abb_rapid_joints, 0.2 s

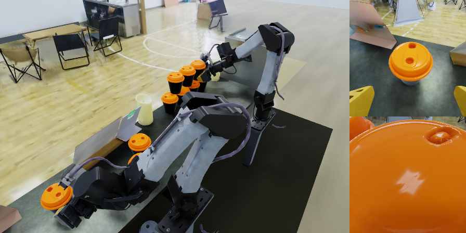R joints -20 90 44 3 -45 -31, 394 -328 125, 73 48 -48, 53 -85 -4, 93. L joints 60 68 21 13 35 20, 238 528 120, 84 30 -45, 34 -94 1, 93. Camera -196 606 663, 51 -61 -61, -77 -64 0
T_ROB_R: MoveAbsJ [-20.1,90.2,44.2,3.1,-44.5,-30.7], vmax, fine, tool0;
T_ROB_R: g_MoveTo 93.2;
T_ROB_L: MoveAbsJ [59.5,68.0,21.3,13.5,35.5,19.6], vmax, fine, tool0;
T_ROB_L: g_MoveTo 92.7;

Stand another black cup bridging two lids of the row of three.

T_ROB_R: MoveAbsJ [-23.2,85.9,44.7,-1.5,-47.4,-33.7], vmax, fine, tool0;
T_ROB_R: g_MoveTo 94.0;
T_ROB_L: g_MoveTo 93.5;
